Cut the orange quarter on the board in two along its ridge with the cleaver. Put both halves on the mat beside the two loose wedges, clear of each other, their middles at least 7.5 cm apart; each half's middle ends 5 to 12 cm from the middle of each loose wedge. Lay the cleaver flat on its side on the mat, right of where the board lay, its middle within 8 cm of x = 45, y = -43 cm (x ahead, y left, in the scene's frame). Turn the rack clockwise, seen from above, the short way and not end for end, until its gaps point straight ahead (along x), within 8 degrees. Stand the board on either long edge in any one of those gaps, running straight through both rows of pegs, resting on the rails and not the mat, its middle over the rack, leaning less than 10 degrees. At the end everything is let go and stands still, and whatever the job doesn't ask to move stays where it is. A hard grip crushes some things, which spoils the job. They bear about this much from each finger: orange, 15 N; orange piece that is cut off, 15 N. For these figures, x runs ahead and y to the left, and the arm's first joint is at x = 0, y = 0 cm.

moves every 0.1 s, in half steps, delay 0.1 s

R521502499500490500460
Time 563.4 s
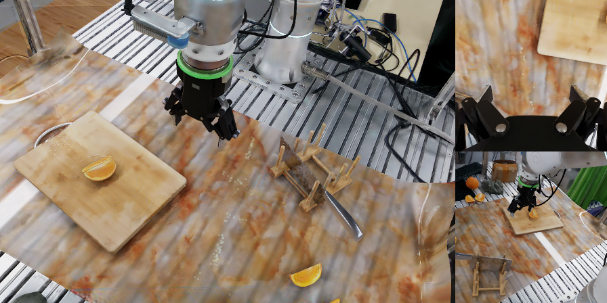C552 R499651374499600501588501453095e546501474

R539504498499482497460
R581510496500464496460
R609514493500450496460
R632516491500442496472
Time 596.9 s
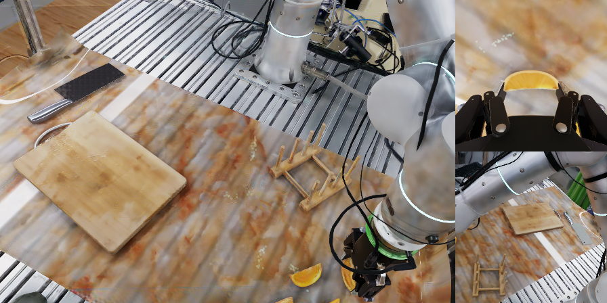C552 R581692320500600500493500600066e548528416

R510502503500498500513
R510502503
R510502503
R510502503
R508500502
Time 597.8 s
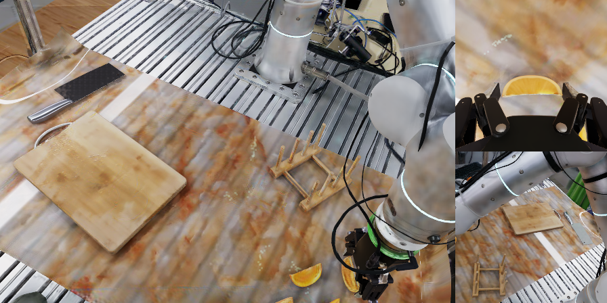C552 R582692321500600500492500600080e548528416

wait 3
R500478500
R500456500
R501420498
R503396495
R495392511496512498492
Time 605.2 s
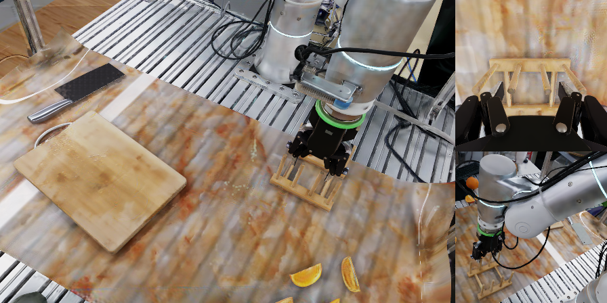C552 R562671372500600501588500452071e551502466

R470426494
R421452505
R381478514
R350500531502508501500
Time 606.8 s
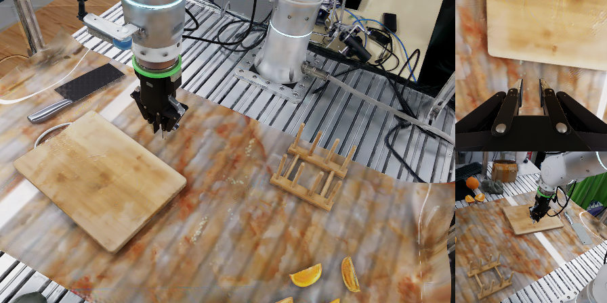C552 R474668391500600500586500449021e539504466

R344520538500512500500
R341518538499512502500
R341518540499512502500
R343518539499512502500
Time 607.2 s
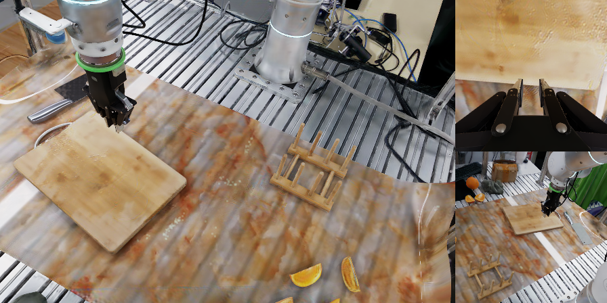C552 R447672397501600500584499445021e528509456

R340518537499512502500
R342518537501510503500
R344518538501510503500
R377524530499508502500
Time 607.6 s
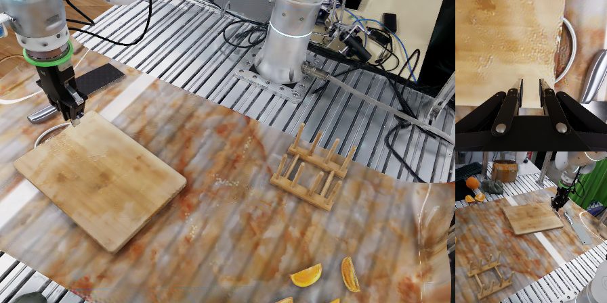C552 R421677403501600500581500442021e515518448

R405528524499508502500
R444538518
R466546514
R484532514
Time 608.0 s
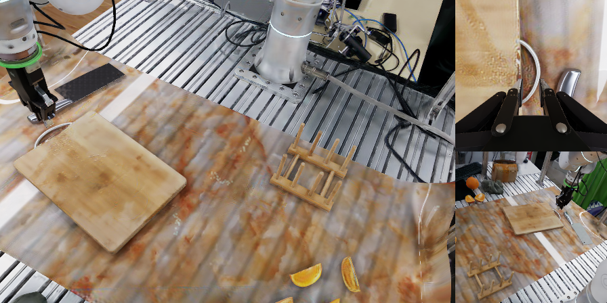C552 R406683405500600500579500439021e505526444

R493516514
R493502510
R493500510
R495500511
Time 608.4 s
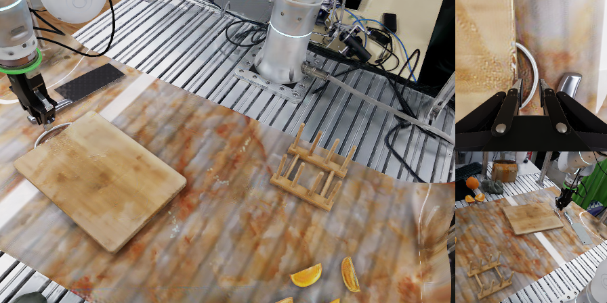C552 R405686406500600500579500439021e503528443

R495502511
R497502505
hold
hold
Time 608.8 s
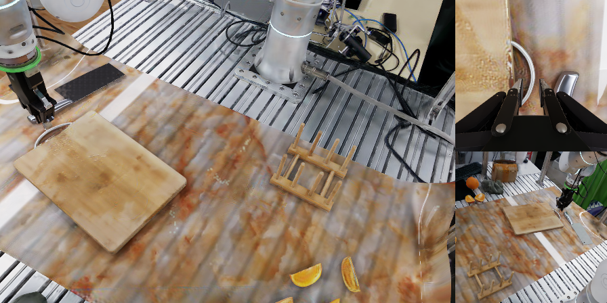C552 R404686407500600500579500438021e503528443

hold
R502516501
R502532501
R505540503
R506542505
R504528504
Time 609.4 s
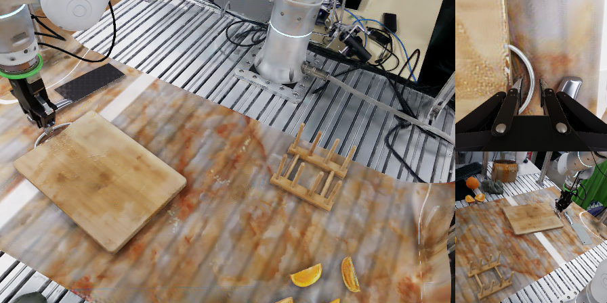C552 R404691406499600500579500438021e501530442

R503518504
R502510501
R502508501
R503506499
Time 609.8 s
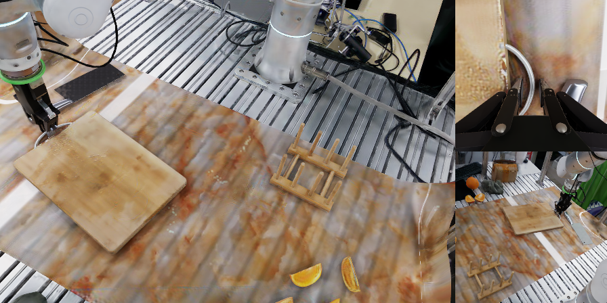C552 R404694407500600500579500438021e500532441

R503504499
hold
hold
hold
R500502500
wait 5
R502500501
R502498501500500500478
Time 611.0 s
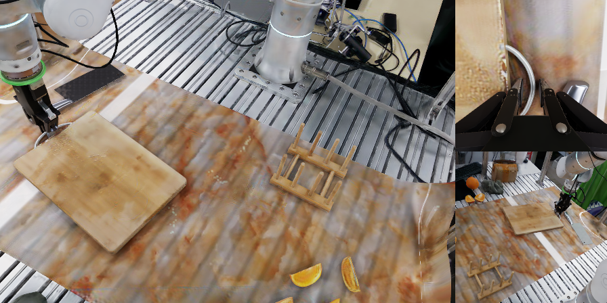C552 R404694407500600500579500438021e500532441

R502498501500500500478
R502500501500500500479
R502500501500500500490
R502500501500500500490
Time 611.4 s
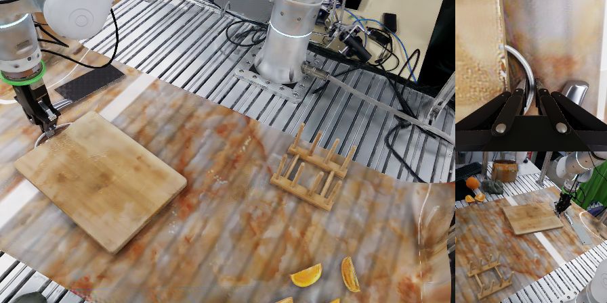C552 R404694407500600500579500438010e501531441

R502500501500500500490
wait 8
R500482500503500504490
R501466498507500508490
R499438493511498514490
R498418481512496520490
R504394475516496526490
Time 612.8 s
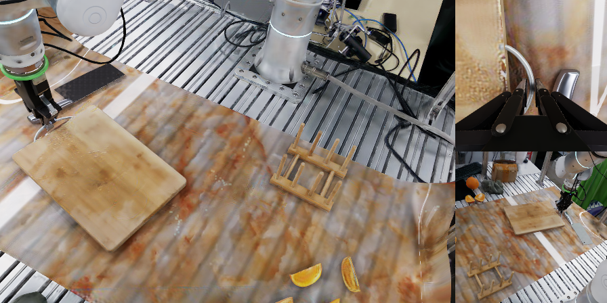C552 R405688408494600506578509438010e507527440

R510380471521494529490
R520374461523492530490
R524376456522492531490
R533380452520490531490
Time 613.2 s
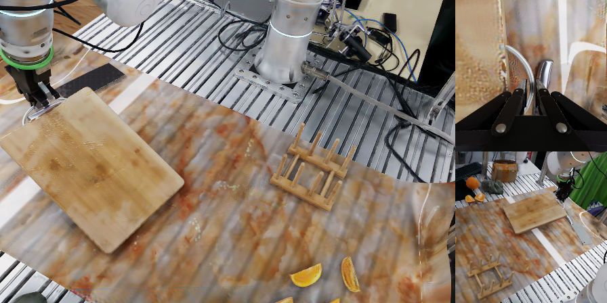C552 R406665404474594521575533443010e524518438

R540384448520490531490
R547390443520490531490
R550392436520490531490
R559398431520490531490
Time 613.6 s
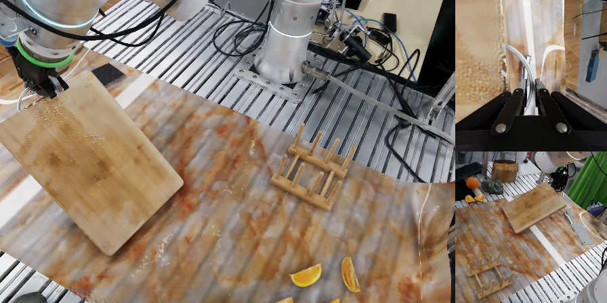C552 R413643395453582533567557453010e540512440

R566402428520490531490
R576410424518490531490
R580414422518492531490
R587422421518492531490
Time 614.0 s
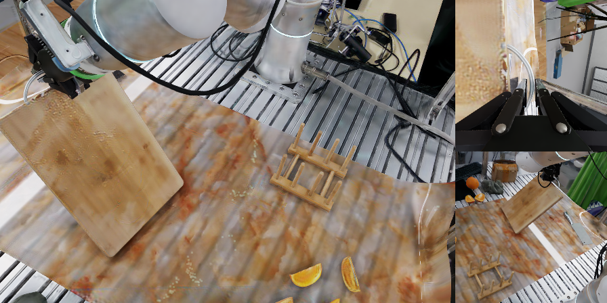C552 R425625386436564542554577465010e550511439

R594426417519494532490
R599438416519494530490
R599446411518494531490
R597456415516494531490
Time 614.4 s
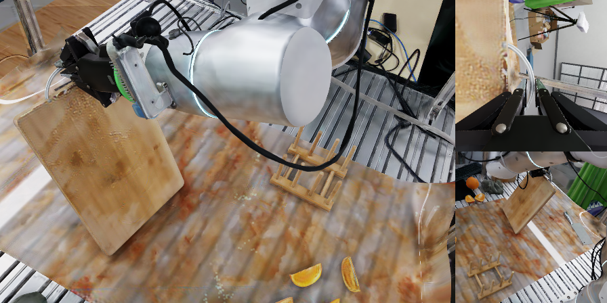C552 R442612376424542550536591477010e561515431

R596462416517494529490
R594472420509494518490
R592478421504494511490
R592482425
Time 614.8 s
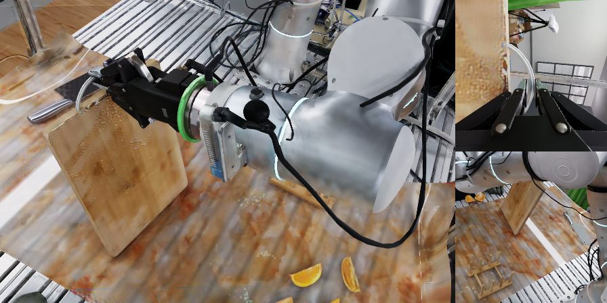C552 R458606364419525553521597488010e573524420

R592484425
R578490434
R563494442
R537496463
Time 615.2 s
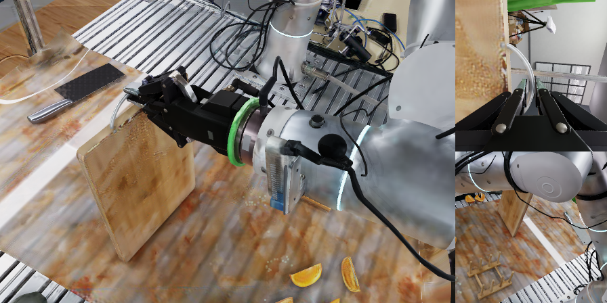C552 R473604355418523552520597488010e579530416

R519498476
R512500486
R510500489
R509500491
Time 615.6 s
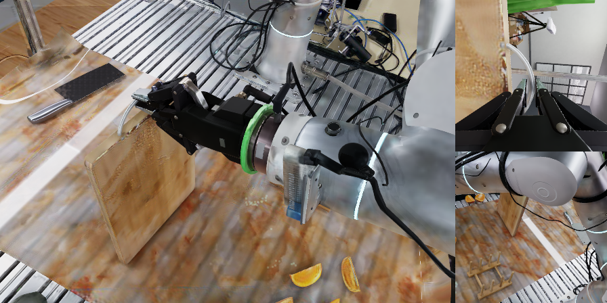C552 R475604352418523551520597487010e581531415

R505500494
R502500496
hold
hold
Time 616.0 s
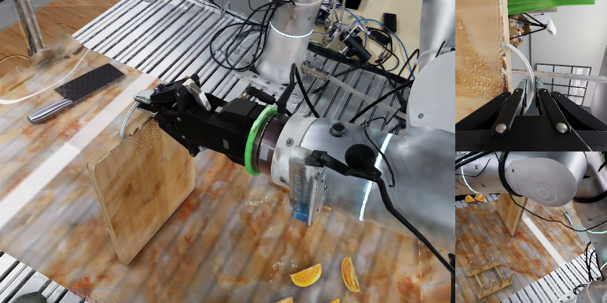C552 R476604351417524551520597487010e581531415

R504500496
R508502493
R510500494498500495490
R506498496494500490490
R505496498489502486490
R503496499488502483490
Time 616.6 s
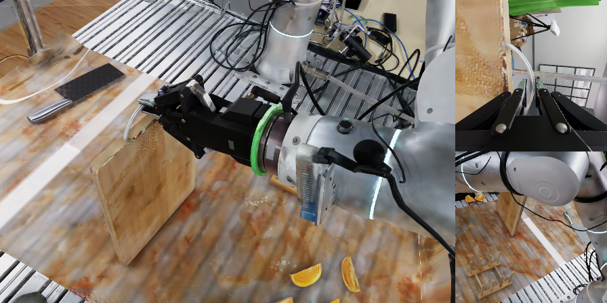C552 R478604350418528550524596485010e581530416

R500496500485502477490
R496496503482502473490
R493496505481504470490
R490496506483504471490
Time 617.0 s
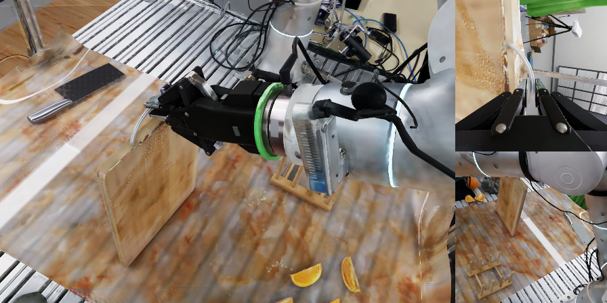C552 R481604348424546546539589477009e576523422

R487498507480504472490
R487498509480504472490
R487498512483504471490
R485498512482504473490
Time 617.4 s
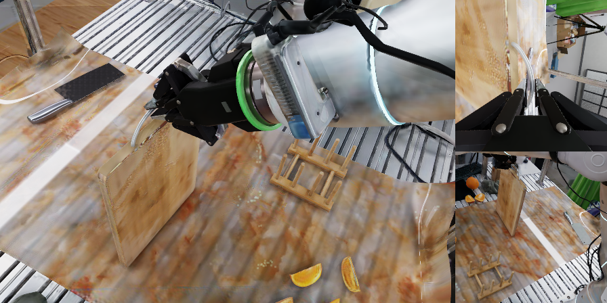C552 R481604347435565539556576466009e569516431

R485500512480504472491
R487500513481504470491
R478500520481504468514
R470500523480506465500
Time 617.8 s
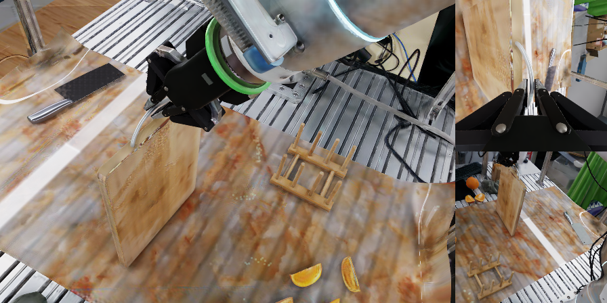C552 R481604347450581530569558458008e561510440

R465506529478506464500
R458506530477506466492
R462504530480506469488
R465506529483508471488
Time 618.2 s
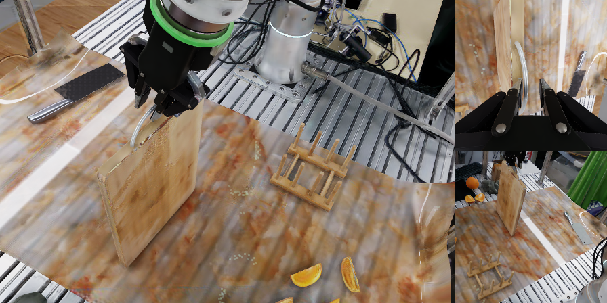C552 R478606349472595516581532451016e554506449

R474506520488506480500
R478502513492506489500
R488500510496504494500
R488502510
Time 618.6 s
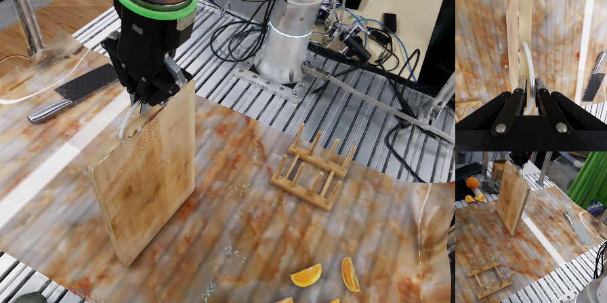C552 R476607351485598509583518448010e550505453

R486500511
R487500512
R487500512
R491500509
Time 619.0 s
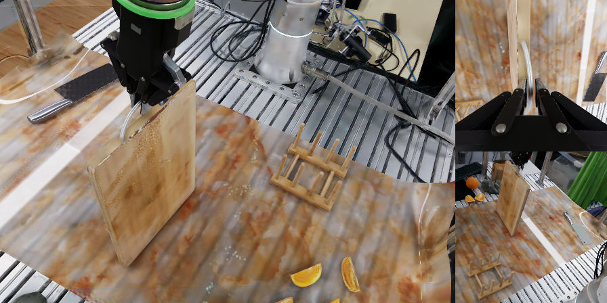C552 R476607351485599509583517447010e550505453

R493500505
R496500503
hold
hold
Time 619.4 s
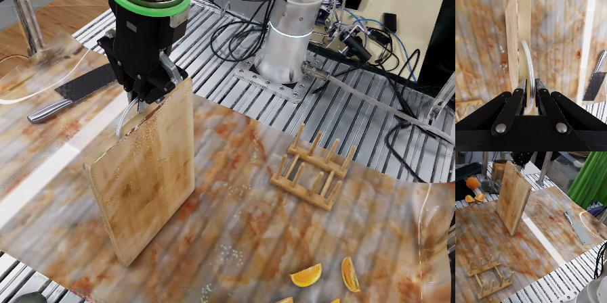C552 R475607352486599509583517447010e550505453

hold
R500504500500500500516
R503510499500500500516
R500520491500500500527
R498528486502500501513
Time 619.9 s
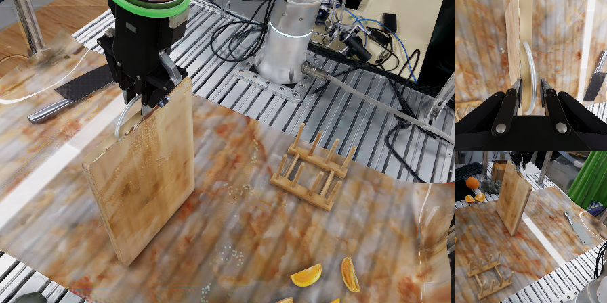C552 R475607351485599509583517447025e550505452

R494538477502500501511
R493540470
R488544453495500493500
R483544440491500487500
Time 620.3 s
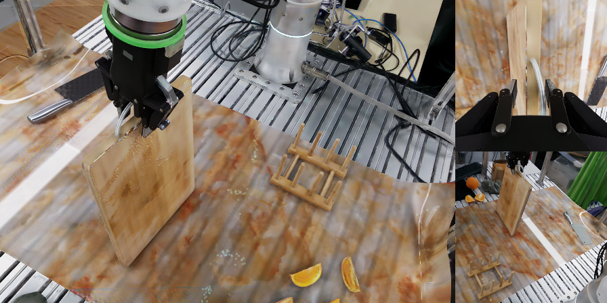C552 R474615346487599508583516447037e549508446

R471542434491504487500
R469538428491504487500
R474530437492502489500
R479522449493502492500
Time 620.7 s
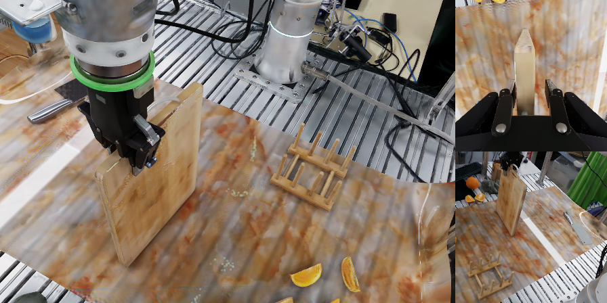C552 R471624335498600503583504445037e545514435

R489508468495500497462
R497500485497498501462
R504498493500498500463
R504498497500500500481
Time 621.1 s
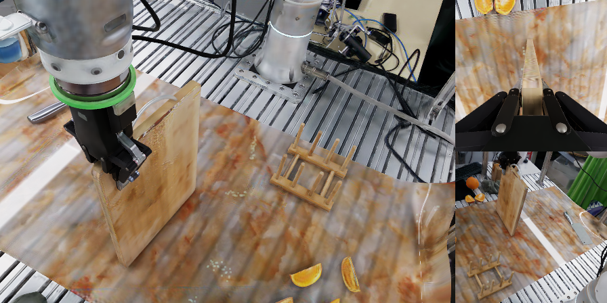C552 R468626330500600500583500445019e543517430

R504498496498500499481
R504498497498500499481
hold
hold
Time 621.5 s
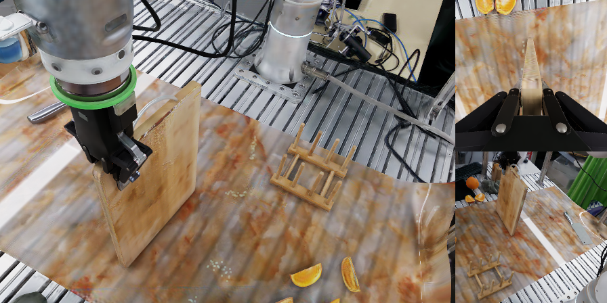C552 R469626330500600500583500445019e543517430

hold
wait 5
R508488515
R520478531
R533466546
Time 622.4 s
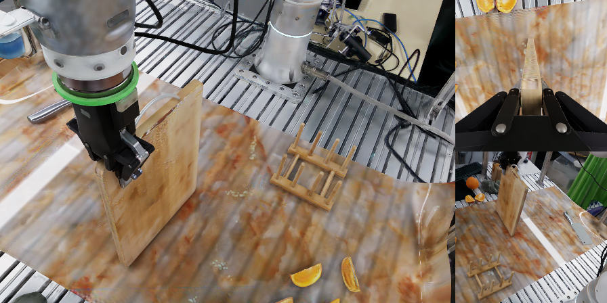C552 R469625332501600500583500444019e543515433

R546460550
R553458554
R552460556
R556460558
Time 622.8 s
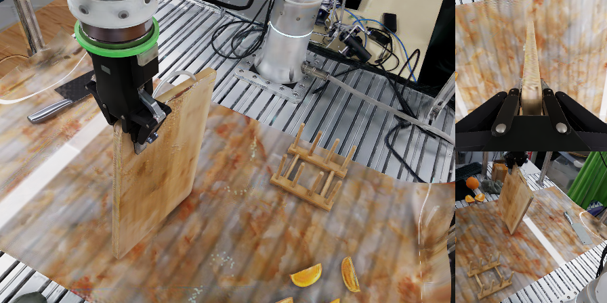C552 R475617342500600500582500443019e546508446

R557458560
R566458556499496502490
R572460548496494503490
R591474524487490507490
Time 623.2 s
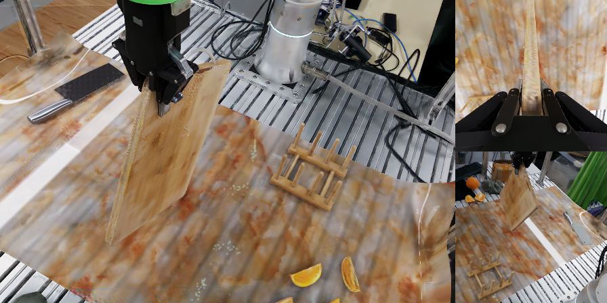C552 R483608354499600499582501443019e548503463

R602486502478490511490
R615498495478486513490
R620508498480484512490
R615512498482486513490
